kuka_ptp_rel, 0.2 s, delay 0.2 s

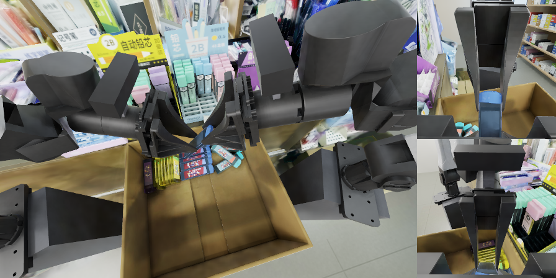R joints 4 68 31 17 -11 -3, 102 -48 270, 15 93 -33, 99 -17 -2, 28. L joints 6 96 37 44 37 7, 109 -14 235, -18 -96 -20, -98 17 3, 27. Camera -42 -28 519, 48 -7 -88, -14 -99 0

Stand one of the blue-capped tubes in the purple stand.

R: PTP_REL {A1 0.01, A2 -0.01, A3 -0.01, A4 -0.09, A5 0.03, A6 0.01}
R: GRIP(17.5)
L: PTP_REL {A1 -0.02, A2 0.00, A3 0.06, A4 -0.01, A5 -0.08, A6 0.01}
L: GRIP(45.3)
